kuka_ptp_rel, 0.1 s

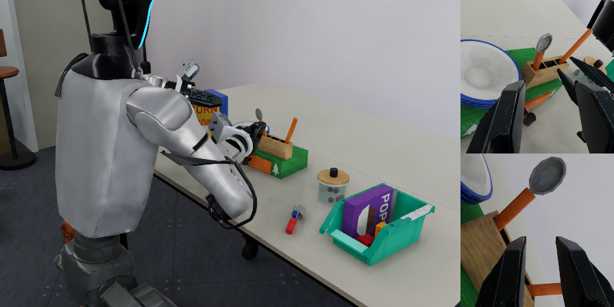R joints -38 -30 55 -22 -27 49 -20, 351 -24 114, 96 28 4, 8 -38 92, 20. L joints -27 38 16 -26 -81 63 5, 314 88 160, 69 -69 -22, -54 -69 47, 33. Camera -430 -789 526, 61 68 -40, 75 -67 0

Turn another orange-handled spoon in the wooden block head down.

R: PTP_REL {A1 2.63, A2 5.49, A3 -2.27, A4 2.75, A5 2.90, A6 -4.35, A7 -4.15}
R: GRIP(19.2)
L: GRIP(32.6)
